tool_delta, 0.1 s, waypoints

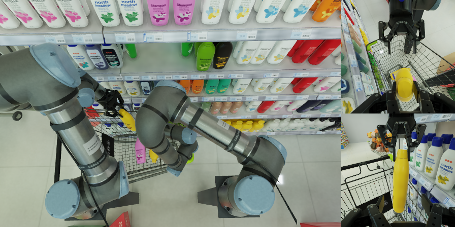R -178 1119 383, -85 40 35, 39 3 92, 77. L -272 1072 427, 48 84 -24, -42 -2 -91, 37. Camera 948, -1 93 37, 100 1 0

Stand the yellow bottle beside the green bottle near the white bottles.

R497497531505502505500 L500501500500500501463
